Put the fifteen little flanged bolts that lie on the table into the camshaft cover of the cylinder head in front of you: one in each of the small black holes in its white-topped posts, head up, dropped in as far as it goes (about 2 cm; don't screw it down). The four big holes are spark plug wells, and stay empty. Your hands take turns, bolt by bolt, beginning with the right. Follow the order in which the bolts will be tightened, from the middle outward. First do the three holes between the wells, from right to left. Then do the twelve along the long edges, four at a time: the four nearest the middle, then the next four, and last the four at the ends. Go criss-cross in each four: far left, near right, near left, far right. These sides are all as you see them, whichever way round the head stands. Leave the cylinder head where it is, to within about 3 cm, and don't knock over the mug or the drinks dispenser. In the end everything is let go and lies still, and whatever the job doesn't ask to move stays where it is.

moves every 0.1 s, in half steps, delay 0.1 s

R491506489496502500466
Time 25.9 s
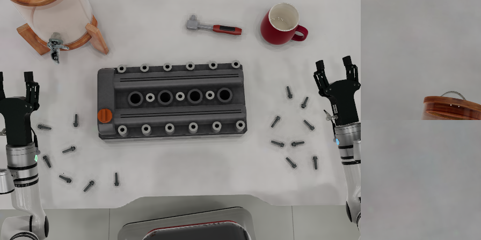C579 R585702326479487597595519523063e587666224 L417681311497463593598479494062e432666213

R482510480490502501466
R479518464478504502478
R478518462468508505494
R478518460464510505500
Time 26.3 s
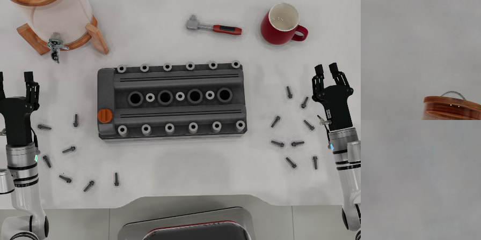C579 R580705322482501598596524518030e587665207 L417681311497463593598479494062e432666213

R478518460462510504500
R478518462462510504500
R480518462462510504500
R478520462462508504500
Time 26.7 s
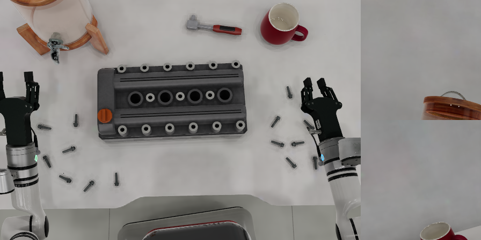C579 R574709314488527595595530504029e586660190 L417681311497463593598479494062e432666213

R477520464462508504500
R477522464462508504500
R475520466462508504500
R477522466462508504500
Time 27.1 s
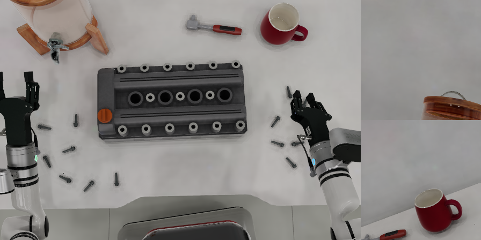C579 R570714307492552585594531489029e585658186 L417681311497463593598479494062e432666213

R473520468462508506500
R469522471463508507500
R469522473464508505500
R472522475464508505500
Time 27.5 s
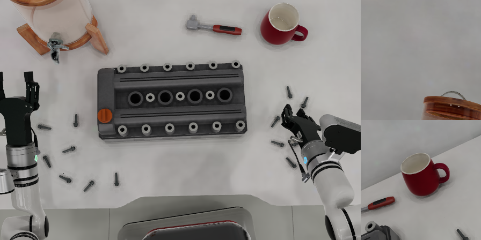C579 R565720299495574567592529475029e585662193 L417681311497463593598479494062e432666213

R470522477464508505500e512526587
R472522482462506506500e526520602
R481520486464502503500
R485520489464506503500
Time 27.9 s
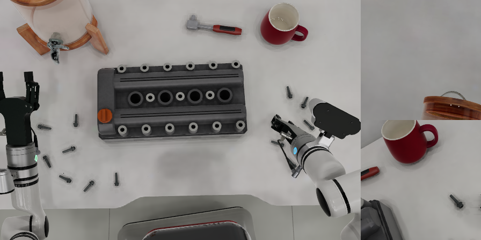C579 R561725294495589545589524462029e586666211 L417681311497463593598479494062e432666213

R485520489462506504500e514496611
R483516494462506506500e521484613
R498512498464504501500
R500506502480502500500
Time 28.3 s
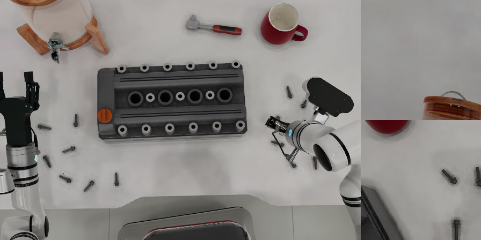C579 R559730292494598520586515451029e587665230 L417681311497463593598479494062e432666213

R496506500478504502500
R499512494466508503500e501472576
R498508500464508503500e500464586
R502506504466506503500
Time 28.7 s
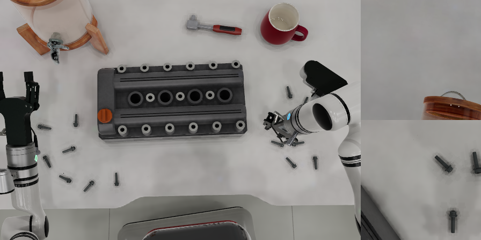C579 R558732291492600499583507445029e585661243 L417681311497463593598479494062e432666213

R502506504474504502500
R500506502482504502500
R500504502492502501500
hold
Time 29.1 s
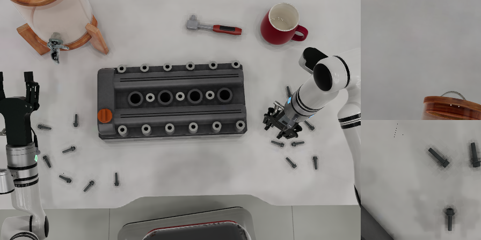C579 R558733291490598486582500442029e584656253 L417681311497463593598479494062e432666213

hold
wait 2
R503502506500500500494
R505504510500500500494
R507506511
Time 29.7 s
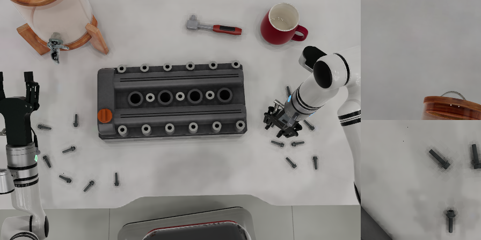C579 R559734292490598486582500442024e584656254 L417681311497463593598479494062e432666213

R507506511
R505504508
R505504510
R505506510
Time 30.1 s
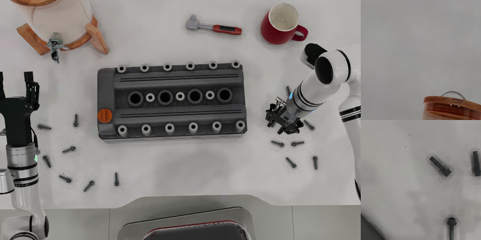C579 R560735293490598486582500442024e584655255 L417681311497463593598479494062e432666213

R505508512
R505508512
R505504508
R505504508
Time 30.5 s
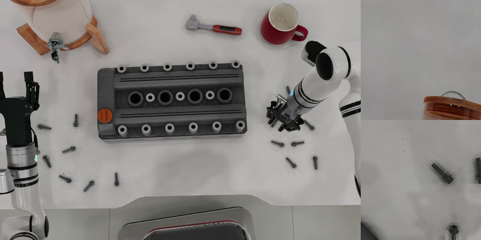C579 R561736295490598486582500442024e583654256 L417681311497463593598479494062e432666213

R505508510
R505510512
R503506508
R503506508
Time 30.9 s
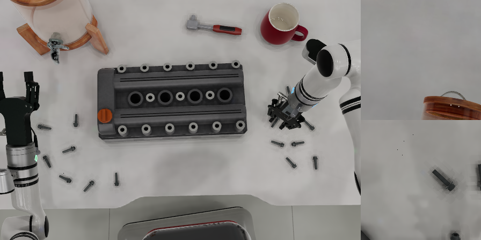C579 R562738297490598486582500442024e583653258 L417681311497463593598479494062e432666213

R505510508
R505510508
R503510506
R503510506
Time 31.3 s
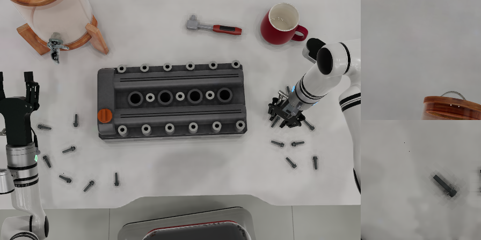C579 R562740298490599486582500442024e582652259 L417681311497463593598479494062e432666213

R502510504
R500510504
R500510502
R500510502
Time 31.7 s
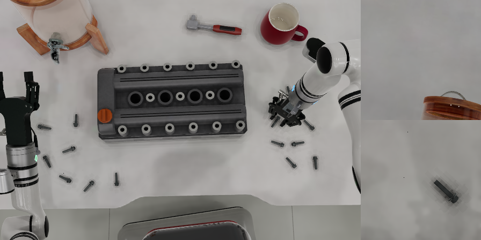C579 R563742299490599486582500442024e581652260 L417681311497463593598479494062e432666213

R498508500
R496506498
R496504498
R498504498
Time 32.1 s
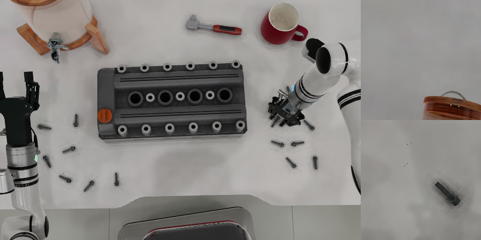C579 R563743299490599486582500442024e581652260 L417681311497463593598479494062e432666213

R500504498
R498504498
R498504498
R498506498
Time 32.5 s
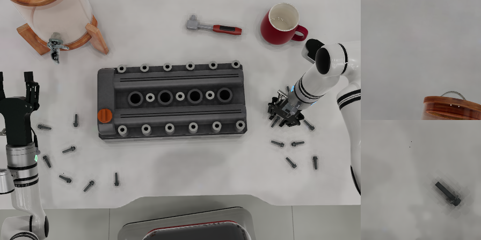C579 R563743299490599486582500442024e581652260 L417681311497463593598479494062e432666213

R500506500
R500506500
R500500500
hold
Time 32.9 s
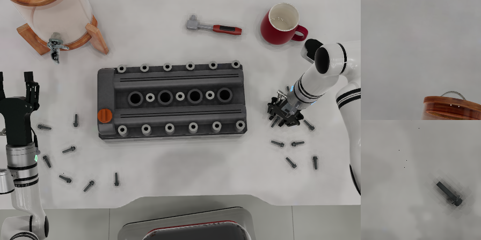C579 R563744299490598486582500443022e580652260 L417681311497463593598479494062e432666213

hold
hold
hold
R500502500500500500477
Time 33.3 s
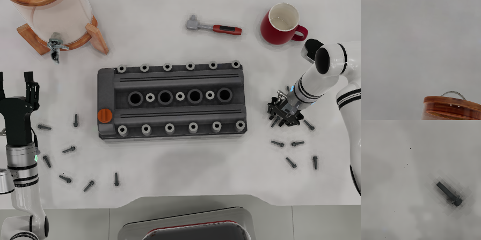C579 R563744300490599486582500442022e581652260 L417681311497463593598479494062e432666213

R500502500500500500477
R500500500500500500488
R500500500500500500489
R498484500502496500489 L501512494498502496466
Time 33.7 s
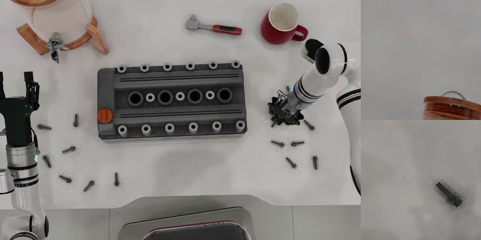C579 R563744300490599486582500442012e581652259 L417681311497463593598479494062e432666212

R496470500506494501489 L501526488493504493466
R494460503514488503490 L503532488487506485478
R494456503520484502490 L503532488480508478495
R490456505524482504490 L496534482474508476500
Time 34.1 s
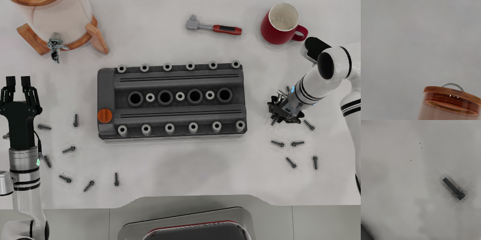C579 R561736300489599494586507450012e585655254 L418687309498471596594468492029e431666205

R486456505524480504490 L492536481470508477500
R484458505524480504490 L494536480468506477500
R481460508526480504490 L494536480468504479500
R478462506526480504490 L496534480468502481500
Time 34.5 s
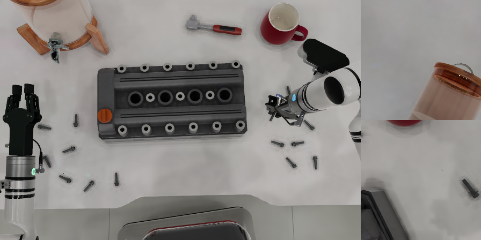C579 R557728302486598511592517465012e589658246 L418694306500492600587450496029e426662188

R474462506524480504490 L494534482466502481500e463462449
R471466511524480504490 L499534484464502481500e460460458
R467468511526480504490 L497534484464500483500
R465470509527480506490 L499534484464500485500
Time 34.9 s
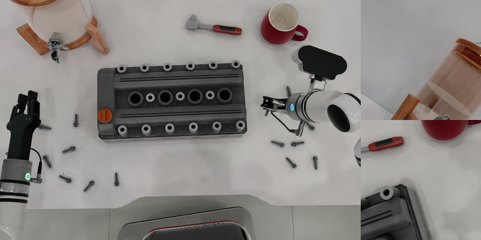C579 R551720304481595526596524483012e592660239 L418701304502517599579440509029e420655180

R465472509525478506490 L499534484462500485500
R465474511524480504490 L499532484462498485500
R463476511526480504490 L499532484462498485500
R461478510527480506490 L501534486463496487500
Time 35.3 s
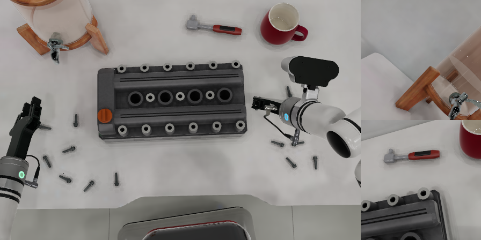C579 R543715306473588540596528503012e593662233 L418708300504543590571435527029e414650178

R461480510525482506490 L499530490465496489500
R461484512525482506490 L505528491465496487500
R459486512525480506490 L501530490463496489500
R461490510524480504490 L503528492465496489500
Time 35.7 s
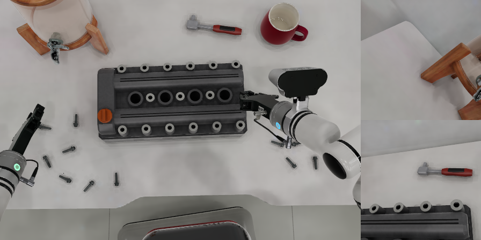C579 R535711309463578550593529523012e594663225 L418715298506565576564439547029e408648184

R461490510524480504490 L503528492465494489500
R461494510525482506490 L501528494463492491500
R463498509525482506490 L501528494463492491500
R469504507524482504490e523488484 L502528496465492491500
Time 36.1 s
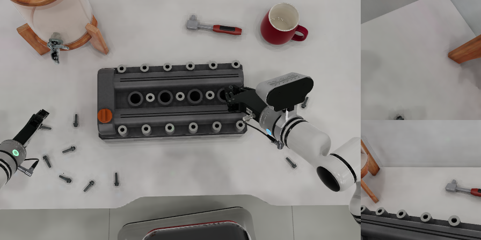C579 R526709311453567558587526542012e596663220 L419722295508582557556450566029e403646196

R473506509524482504490e528484493 L500528496465490493500
R480510506524480504490 L500526498465486493500
R484510505524480504490 L502524498465486493500
R492512505524482504490 L504520498465484493500
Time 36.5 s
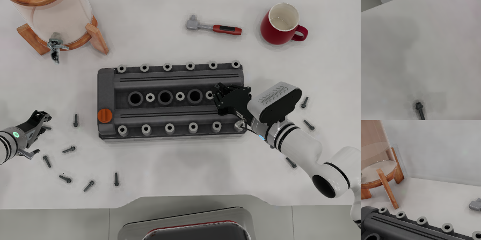C579 R519711311442554561579519558012e601659220 L418728293508594535546466582029e401644212

R492510505524482504490 L504516500467484493500
R503508506514490501490 L506508503482492496500
R505504508516490501490 L506506503482488498500
R496504502522482502490 L504512496472480497500
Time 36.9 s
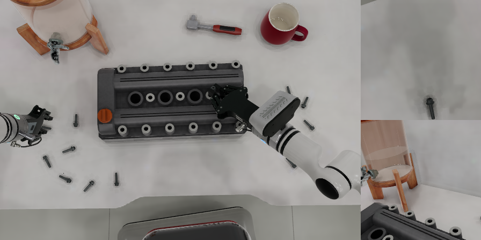C579 R517712311434544561572514568012e607653228 L418731293508598518536481591029e404642227

R504512504524480500490 L506510501472478497500
R507504509526482502490 L508508503474478496500
R502504504522486502490 L508508501480482498500
R500506504516490501490 L506508503488488499500
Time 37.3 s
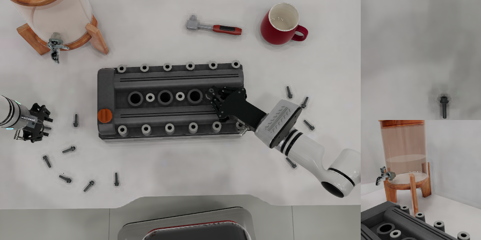C579 R518715311426534558563503578012e609649238 L418733293508600501521497598029e409640239

R498504502506494501490 L506506501494494499500
L504502500
hold
hold
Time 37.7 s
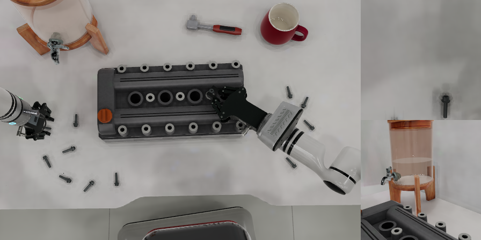C579 R517715311424532557560501580012e607649241 L418734293509600498518500598029e412639243

hold
L496504500500500500493
R500500500 L492506501500500500493
R500502500502500500490 L488508503
L490508505
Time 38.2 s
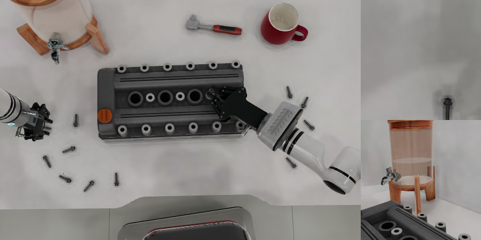C579 R517715311424531557560500580012e607649241 L417735292509600498519500598023e412639243

R500502498 L490508505
R500502498 L490508505
L490510505
R500504498 L492510505
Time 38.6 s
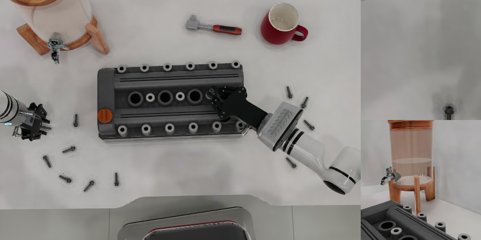C579 R517715311424531557560500580012e607649241 L415737293509600498519501598023e413639244

R500504500 L492510505
R500504500 L492512505
L492512505
R500502500 L496510504
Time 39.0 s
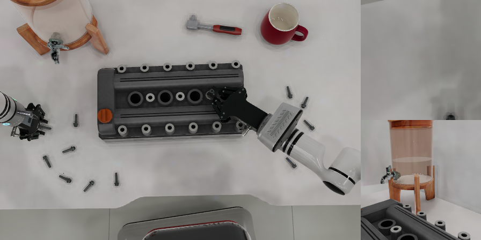C579 R518716311424531557560500580012e607650241 L413739293509600498519501598023e415639246

R500504498 L496508504
R502508498 L496510504
R500508498 L496512504
R500508500 L498510504
